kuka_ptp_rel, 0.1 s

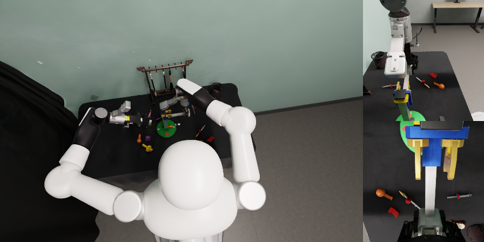R joints 110 0 -128 -50 47 36 73, 523 -41 202, 1 -3 -100, 100 6 1, 36. L joints -100 63 110 -80 -67 -2 -69, 448 186 287, 3 -87 -49, -100 -4 0, 44. Camera -40 21 1267, 43 -2 -90, -10 -99 -2

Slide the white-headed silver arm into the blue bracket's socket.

R: PTP_REL {A1 -0.02, A2 -0.01, A3 -0.02, A4 0.04, A5 0.00, A6 -0.08, A7 0.18}
R: GRIP(0.0)
L: GRIP(45.1)
